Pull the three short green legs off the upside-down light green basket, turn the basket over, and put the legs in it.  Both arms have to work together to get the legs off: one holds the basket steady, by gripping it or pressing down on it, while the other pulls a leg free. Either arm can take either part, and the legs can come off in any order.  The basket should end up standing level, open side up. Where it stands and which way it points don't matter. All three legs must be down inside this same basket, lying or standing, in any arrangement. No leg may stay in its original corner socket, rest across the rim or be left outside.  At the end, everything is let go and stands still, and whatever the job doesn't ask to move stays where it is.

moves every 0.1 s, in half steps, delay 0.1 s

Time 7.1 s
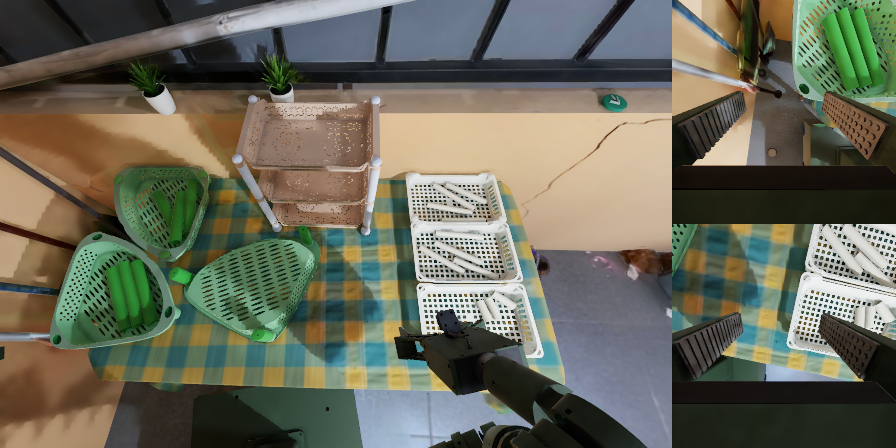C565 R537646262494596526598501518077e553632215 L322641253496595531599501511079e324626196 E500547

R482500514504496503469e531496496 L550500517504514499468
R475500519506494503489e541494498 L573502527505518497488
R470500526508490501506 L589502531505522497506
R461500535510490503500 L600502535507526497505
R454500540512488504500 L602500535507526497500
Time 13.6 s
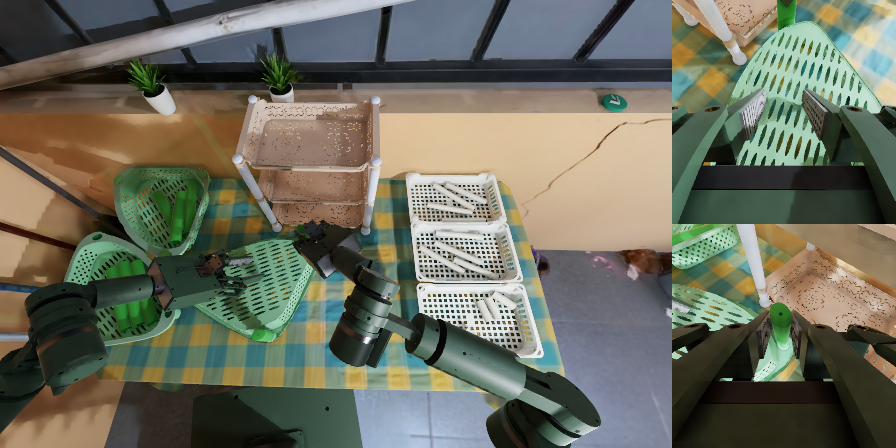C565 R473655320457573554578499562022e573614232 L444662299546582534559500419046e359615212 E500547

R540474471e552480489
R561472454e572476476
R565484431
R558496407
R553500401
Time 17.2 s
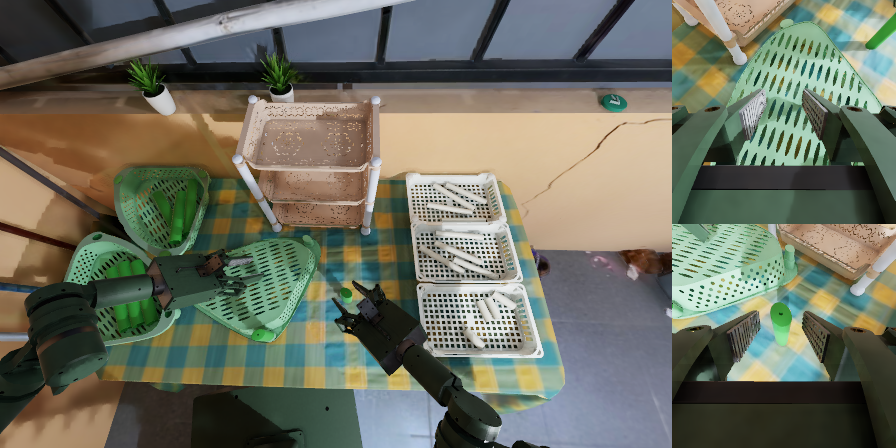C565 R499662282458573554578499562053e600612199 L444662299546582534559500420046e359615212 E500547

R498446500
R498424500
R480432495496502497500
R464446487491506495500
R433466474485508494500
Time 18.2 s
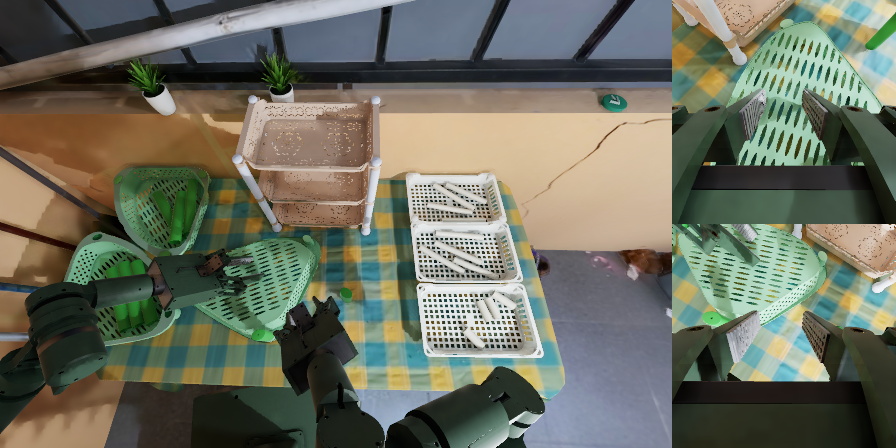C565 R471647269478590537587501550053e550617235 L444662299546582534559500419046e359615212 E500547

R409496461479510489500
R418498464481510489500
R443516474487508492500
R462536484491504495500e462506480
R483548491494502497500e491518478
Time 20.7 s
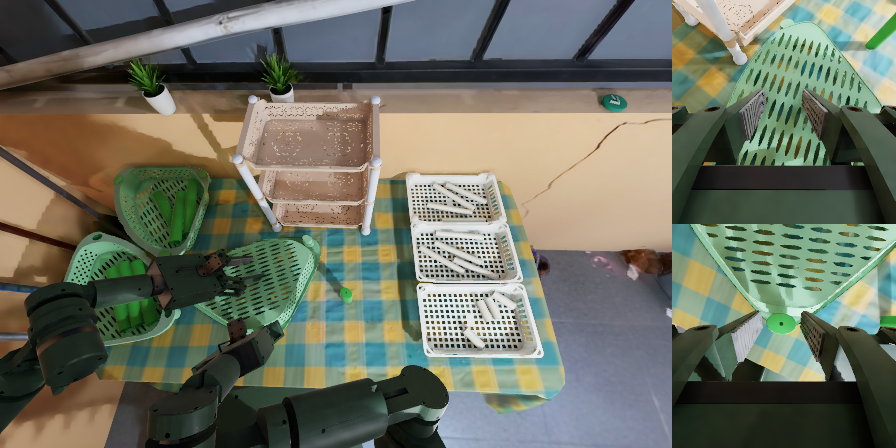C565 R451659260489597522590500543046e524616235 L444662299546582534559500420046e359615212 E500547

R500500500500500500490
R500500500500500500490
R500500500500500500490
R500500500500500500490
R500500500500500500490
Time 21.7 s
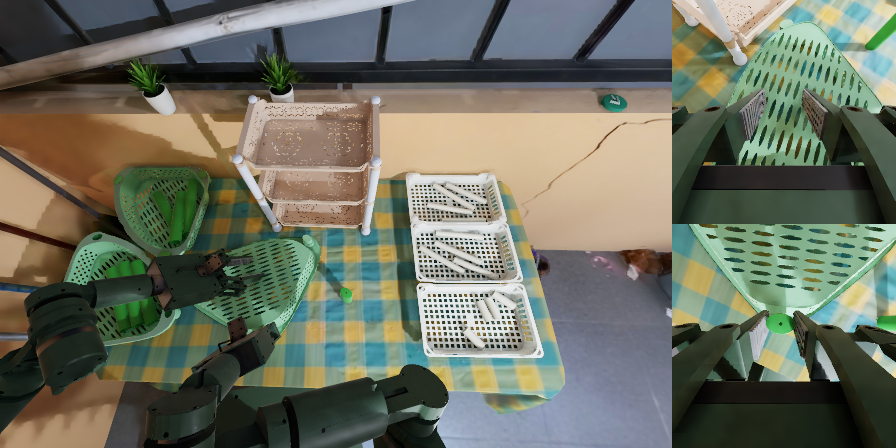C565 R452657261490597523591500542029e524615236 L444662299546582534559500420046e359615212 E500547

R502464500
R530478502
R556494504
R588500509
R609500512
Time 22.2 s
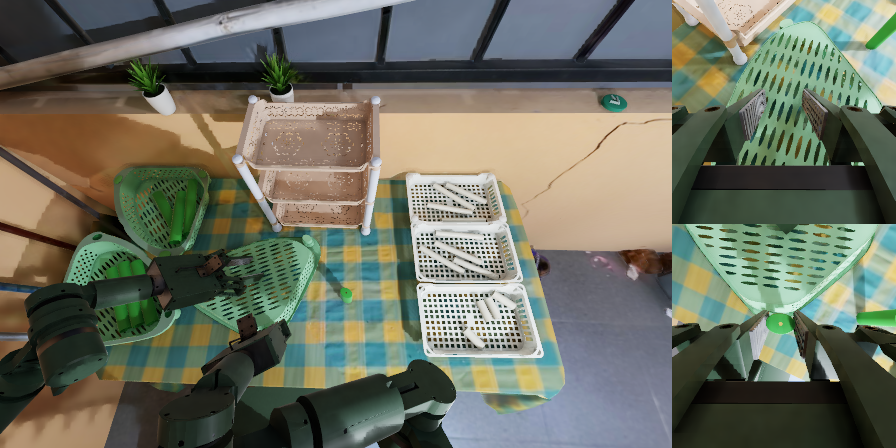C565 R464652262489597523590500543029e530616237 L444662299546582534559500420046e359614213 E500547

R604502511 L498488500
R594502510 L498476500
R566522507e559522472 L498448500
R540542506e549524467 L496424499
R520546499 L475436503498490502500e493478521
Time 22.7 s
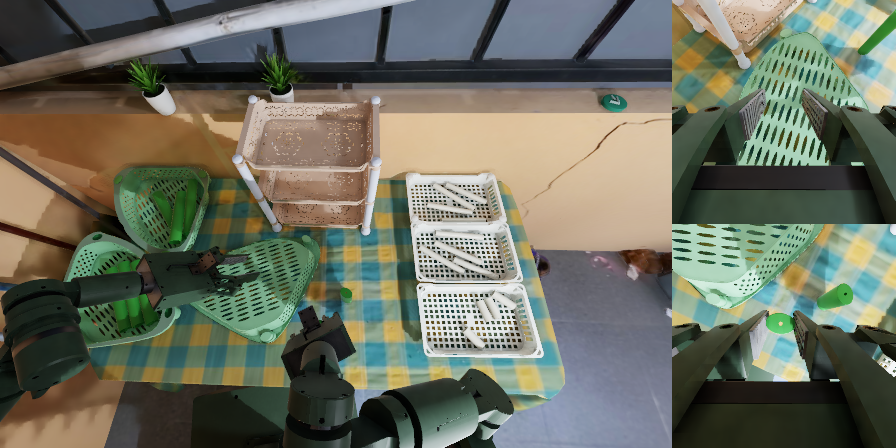C565 R485656264489597523590501543029e548621233 L443652298546582534559500419046e359612214 E500547

R508546499 L454456499493480503500e488488514
R502534498 L430478498491472507500
R502520498 L413494498491464509500
R502508500 L408498497491462507500
L406498495489462506500
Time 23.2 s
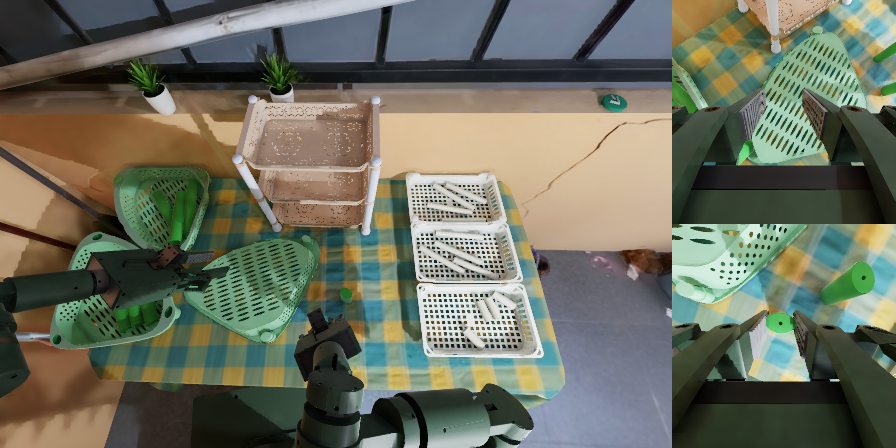C565 R486664264489597523591500542029e554624228 L423646297530588538580498440046e357611216 E500547

L410498493489464508500
L416496496491466507500
L432498496493472505500
L448500497493478505500
L466498499495486503500
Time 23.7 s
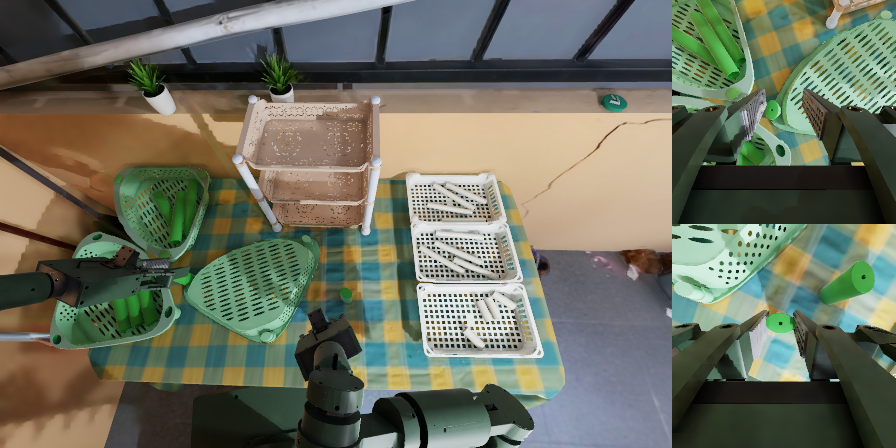C565 R486664264489597523591500542029e554624228 L402646296513592536594500466046e355611216 E500547

L480498501498492502500
L490500501
hold
hold
hold
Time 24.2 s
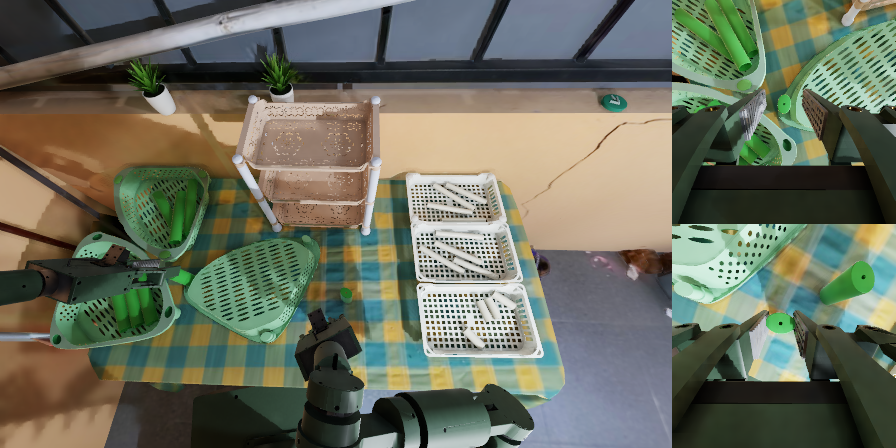C565 R486664264489597523591500542029e554624228 L399646296511593536595500470046e355611216 E500547

R500500500500500500525 L500514500
R500500500500500500525 L498530498
R500500500500500500520 L497550495
R500500500500500500505 L496562497500498500500
R500486500 L497548495
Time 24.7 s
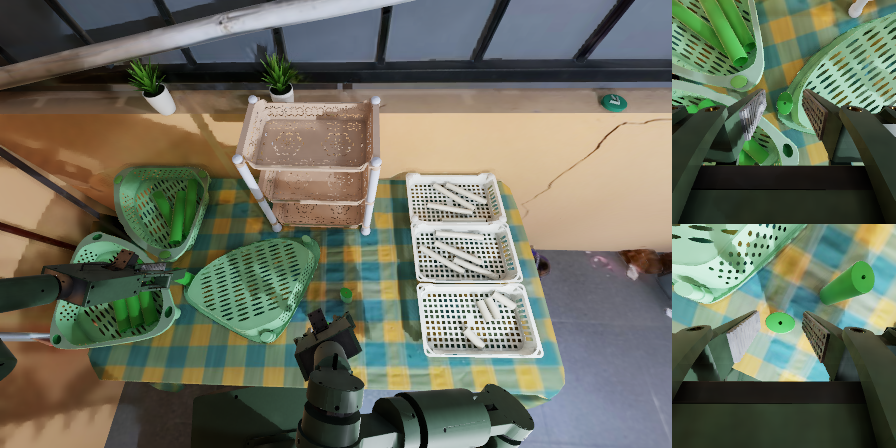C565 R486664264489597523591500542053e553623229 L399655296511593536596500470046e353614214 E500547

R500470500 L499532496
R494442501 L500514498
R492418503
R469436516503494505500
R450460527507488505500
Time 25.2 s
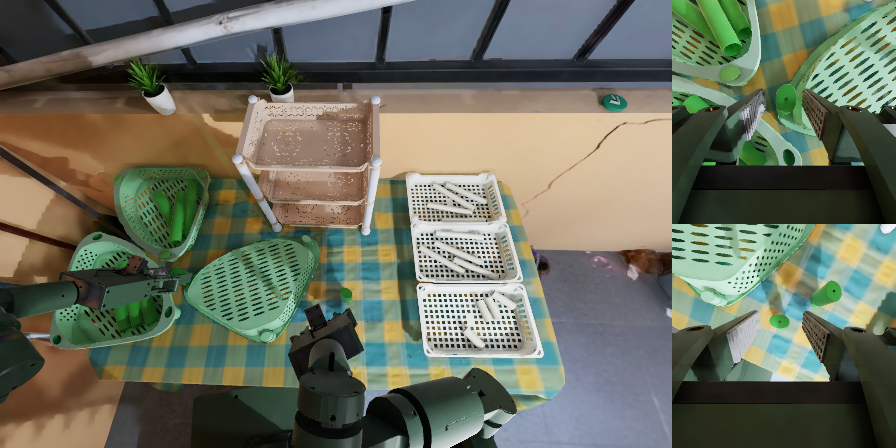C565 R484649265488597523590501544053e546619235 L398659295511593536596500471046e352617211 E500547

R427484542509482505500
R405504555509476507500
R405510557509476505500
R405510557511476508500
R405510557511476508500
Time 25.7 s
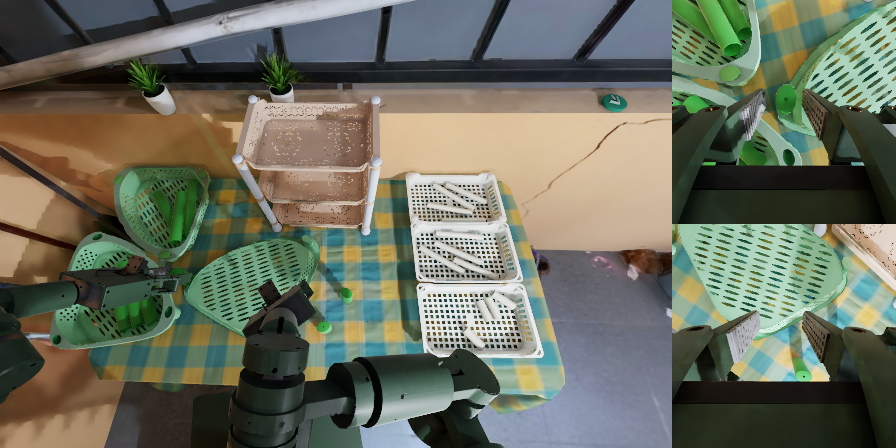C565 R459649280476593528578501563053e539613241 L398659295511593536596500471046e352617211 E500547

R407510555509476505500e460486508
R423512546507480505500e467490503
R438518536505486505500
R465538519504492503500
R487558506
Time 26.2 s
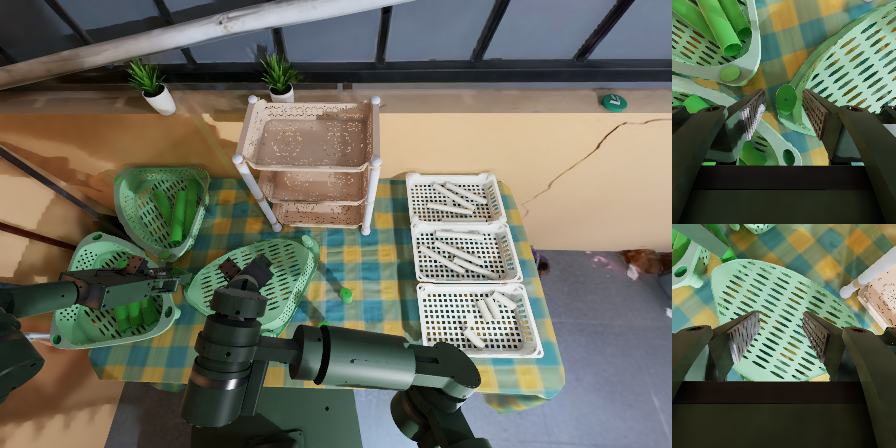C565 R440654291466589530567500575053e534610243 L398659295511593536596500471046e352617211 E500547

R496548501
R500532498e516500502
R500520498e517492509
R504512501
R502506500
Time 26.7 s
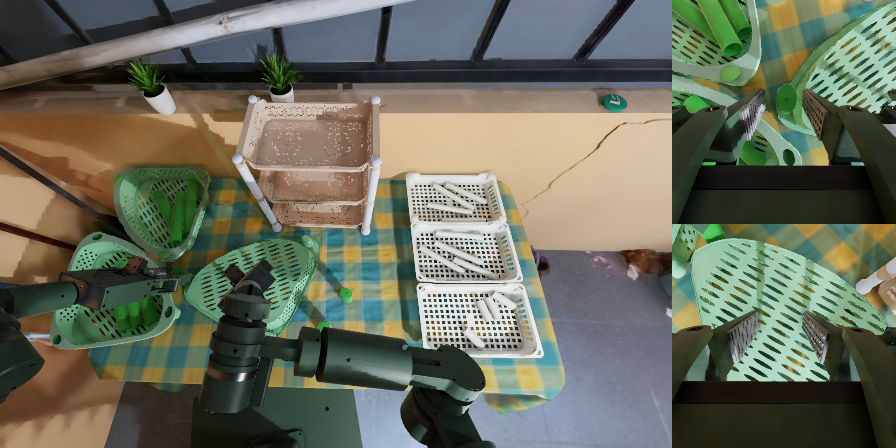C565 R439663291466589530566500575053e536612242 L398659295511593536596500471046e352617211 E500547

hold
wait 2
L500500500500500500495
L500500500500500500495
L500500500500500500490
L500500500500500500490
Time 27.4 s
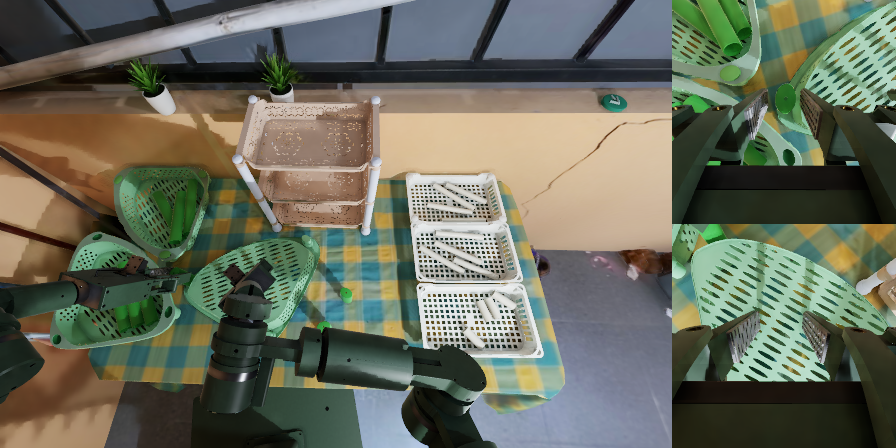C565 R439663291466589530566500575053e536612242 L398659295511593536596500471038e352617211 E500547

L500502500500500500490
L500500500500500500490
L500500500500500500490
L500500500500500500490
L498500500500500500490
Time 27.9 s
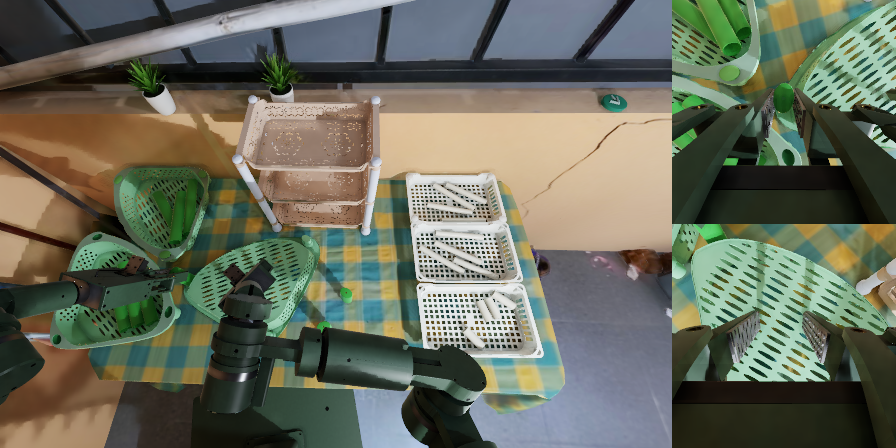C565 R439663291466589530566500575053e536612242 L399659295511593536596500471021e352617211 E500547

L498500500500500500495
L500500500500500500495
L500488502500500500495
L498476502500500500505
L500454500
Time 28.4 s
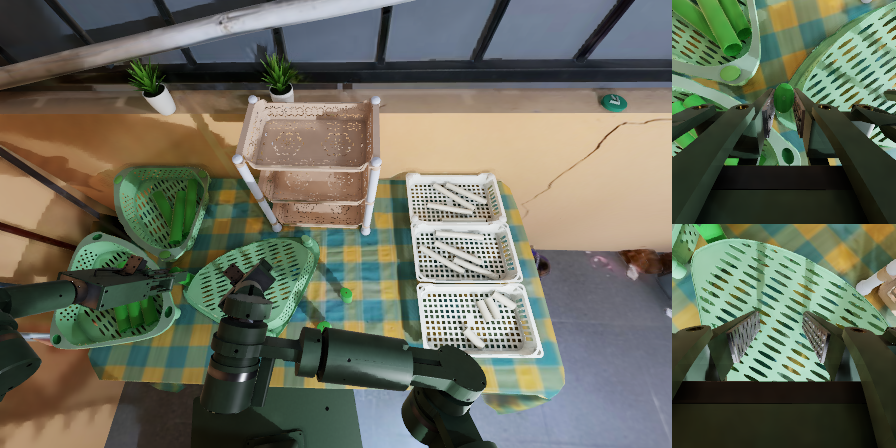C565 R439662291466589530566500575053e536612242 L398657295511593536596500471020e353616212 E500547

L502440500
Re506490511 L505450480
Re508488511 L510462459
L517484424
L523498394
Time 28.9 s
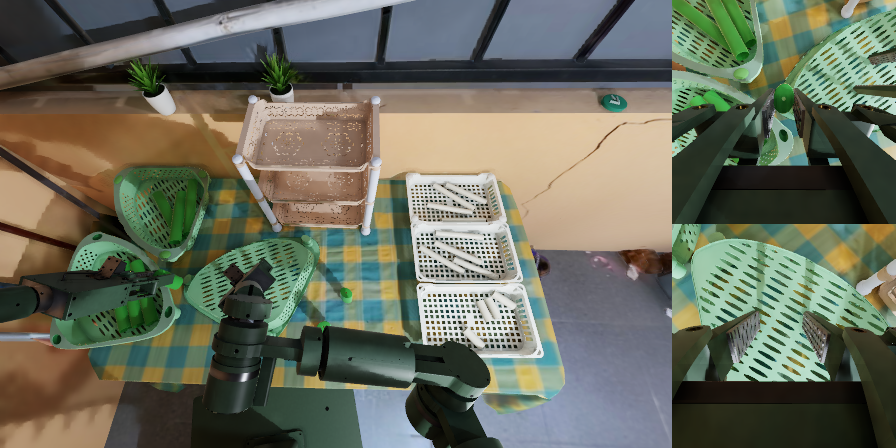C565 R439663291466589530566500575053e537610244 L400645285511593536596500471020e356616211 E500547

R500486500 L527504381
R500472500 L528502379500504500500
R504470484498504498500 L523510396
R509474467496510497500 L520518414e526534443
R517484440491522495500 L512546445e509538437
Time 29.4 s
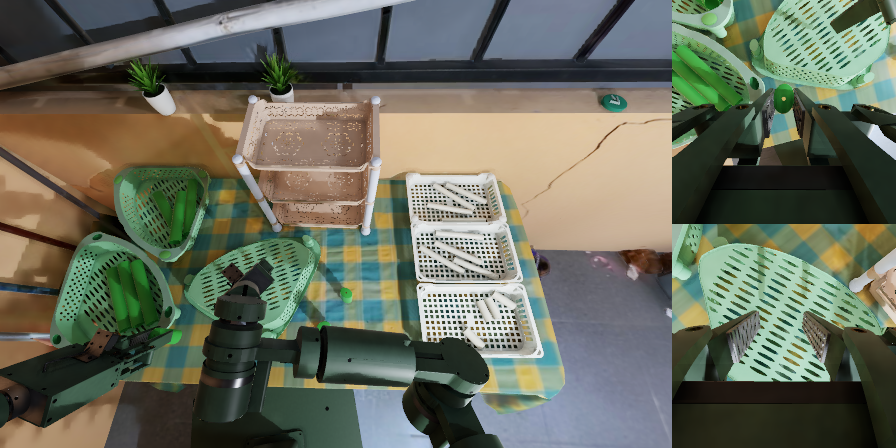C565 R442657288469590530570500572053e534610244 L406647256511592536595501470020e359626198 E500547

R526494417487532492500 L508574475
R525496411487532492500 L502568488
R525498409487532492500e449526464 L499556494e496522455
R519496424489528492500e455524463 L498538498e512516457
R513498437491522495500 L501522496
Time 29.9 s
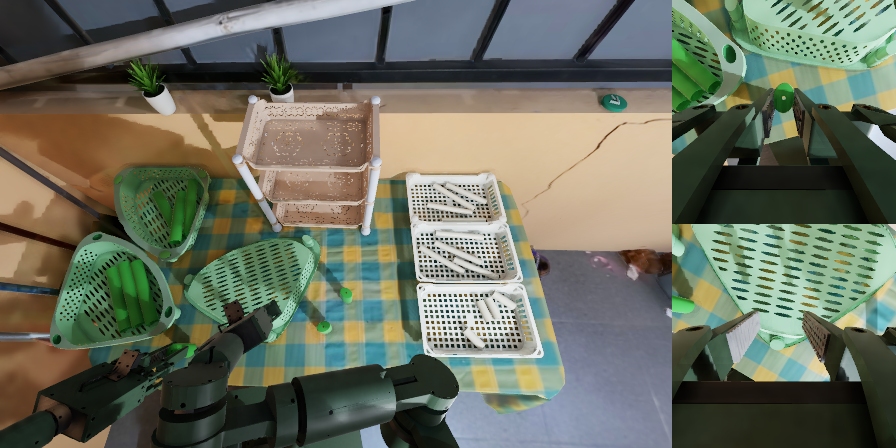C565 R450656266487596525588500547053e526614238 L407663253511593536595500470020e358634186 E500547

R508498461494514497500 L500510498
R503498476496508499500
R502500488 Le520502485
Le520502485
hold
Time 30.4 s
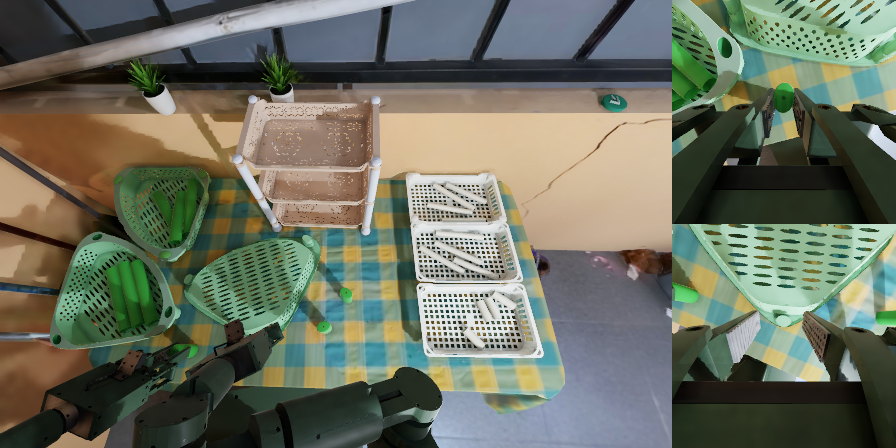C565 R451656259490597523592500540053e521615235 L407664253511593536595500470020e360635182 E500547

hold
hold
R500510500 L500500500500500500527
R500520500 L500500500500500500527
R504530499 L500500500500500500521
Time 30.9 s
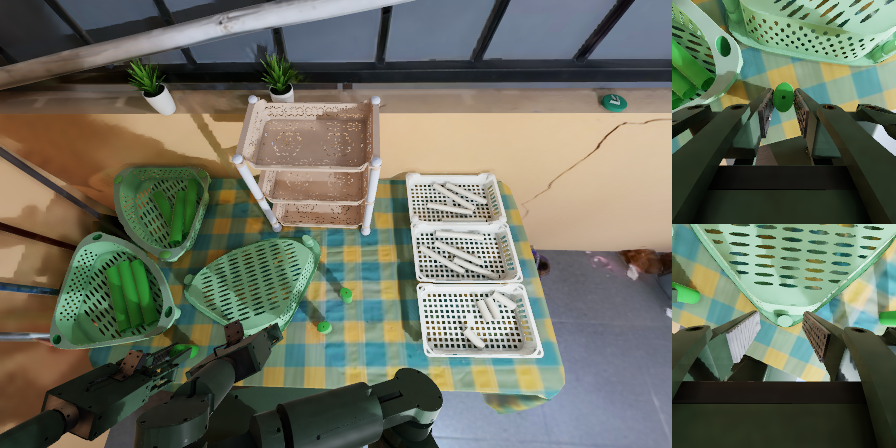C565 R451658259489597523592501540053e522616234 L407664253511593536595500470042e362634181 E500547

R504538499 L500500500500500500505e527500482
R504540499 L500486500e537496483
R504540499500502498500 L503476496
R504540501 L500448502
R504538501 L499422504
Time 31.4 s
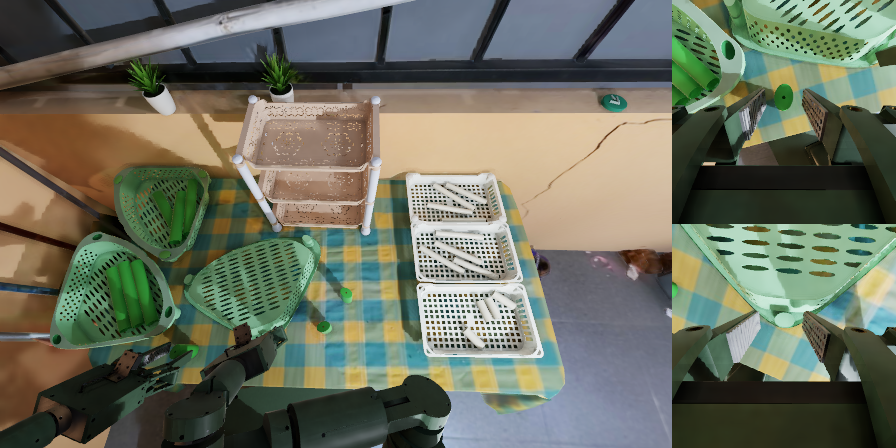C565 R451669259490597523592500539053e526620232 L406658252511593535595500470046e366633181 E500547

R506530499 L490426511507508493500
R504520499 L479434519512514488500
R502510500 L462456525516518484500
L455470532521524479500
L456482524517520482500e458522472
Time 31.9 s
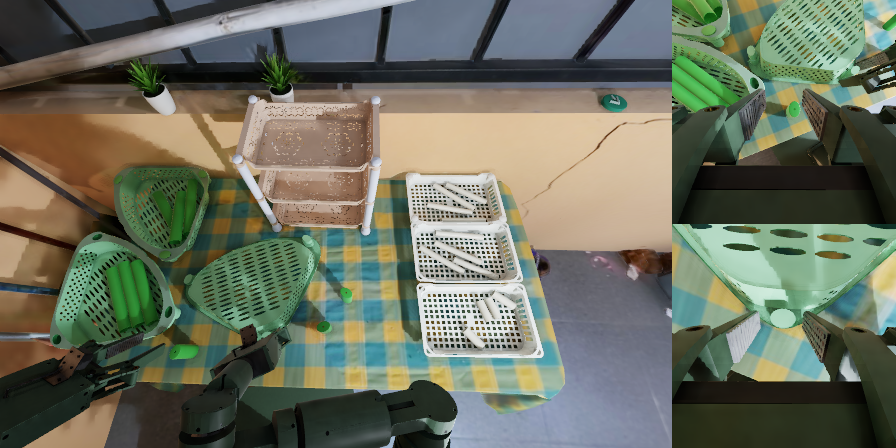C565 R452673259490597523592500539053e528621230 L400642258529585544589493455046e363632186 E500547

L463488519514514486500e474516472
L478492511510510489500
L485496506505506495500
L493498503
hold
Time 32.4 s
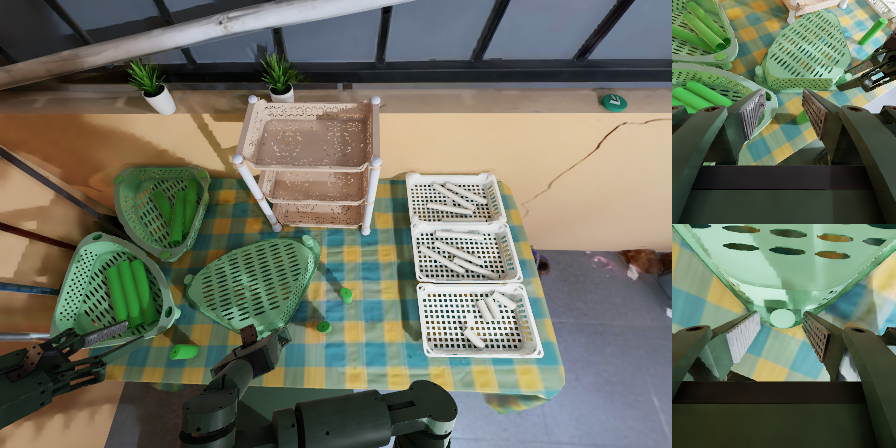C565 R452673259490597523592500539053e528621230 L394640261540578547584489447046e356635181 E500547

hold
hold
R500500500500502500460 L496498501502502498500
R500500500500502500460 L493496505503504496500
R500500500500500500460 L484494510505508495500
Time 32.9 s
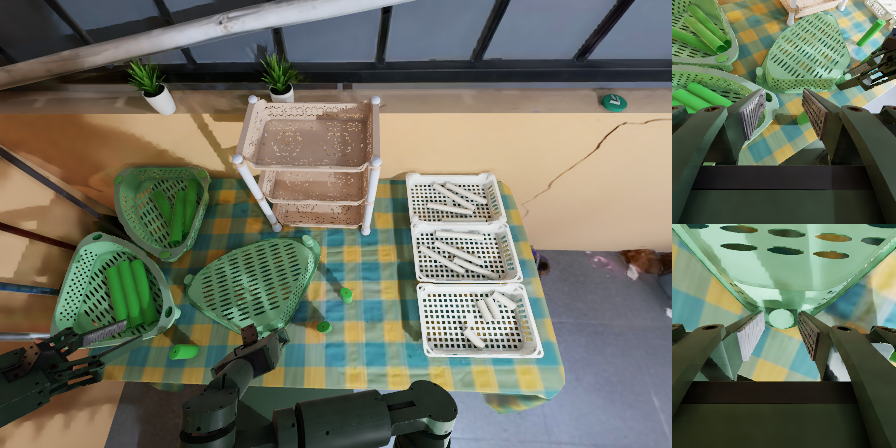C565 R452673259491597523592500538028e528621230 L393640262542577547583489445046e354636180 E500547

R500500500500500500473 L478488515509512491500
R500500500500500500473 L467486520514514486500
R498500498500500500473 L458482522517518482500
R503486496 L456482524517520482500
R505474495500502500490 L454480528519520480500e462498499
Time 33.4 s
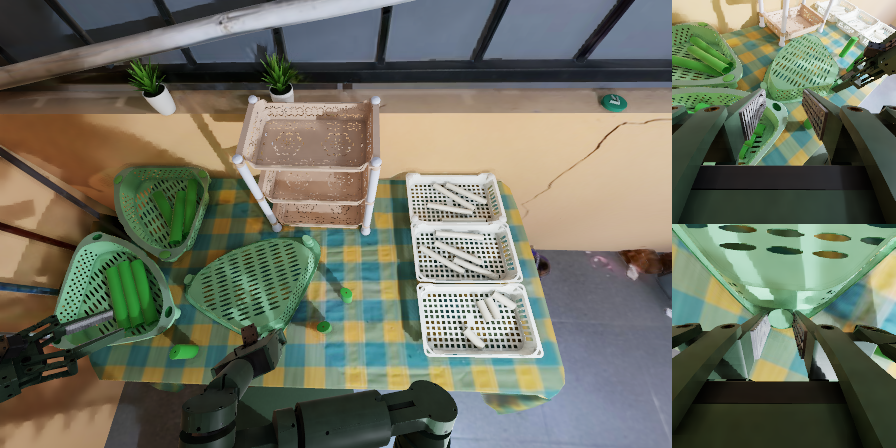C565 R453673259491597523592499538028e527621230 L385635267560563549570487430046e345636179 E500547

R508448489500506502490 L452480527519520480500e459494504
R514428484500508502490 L454478528519520480500
R512422484499508504490 L454478528521522481500
R512420484499508506490 L458478526521524481500
R508420485495506518490 L469476520523522481500
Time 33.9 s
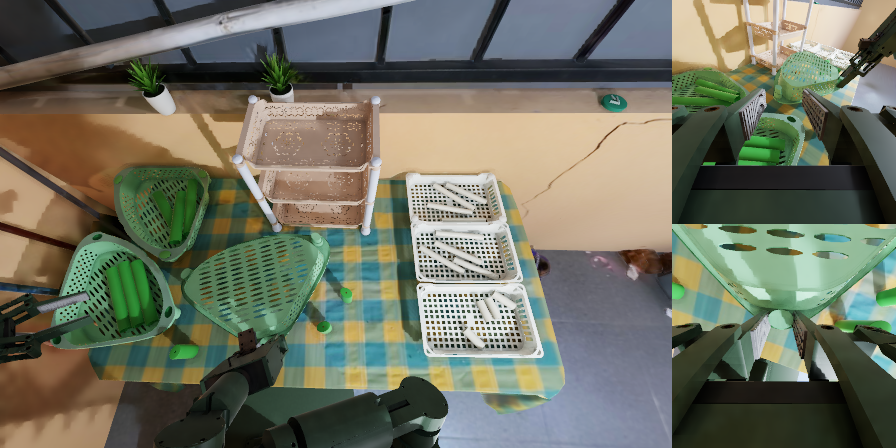C565 R458654255491597523595501531028e525620231 L373629274581540543550490414046e334635181 E500547

R504420488492506527490 L484476516529522482500
R501424492488508541490 L503480507531522482500
R495428493484508552490e530534472 L521482497531522484500
R499432494484508552490e530538462 L540486490528518488500
R499432494484506552490 L553486483527514492500
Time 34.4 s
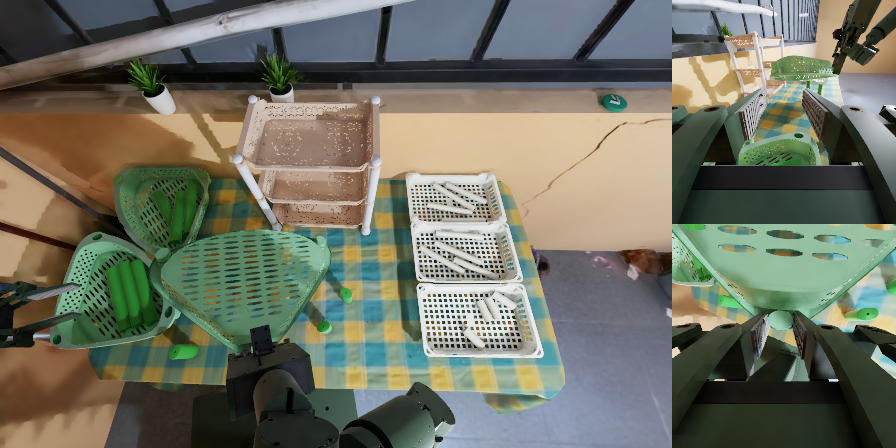C565 R457633252454588514588543523028e528624226 L376624274593515532531511406046e330633184 E500547

R501432494484506554490 L560490476527512494500
R501434494482508554490 L564494475525510494500
R501434496482508552490 L566494475525508494500
R501432496484506552490 L566494475525508496500
R501432494484506554490 L565494473523510495500
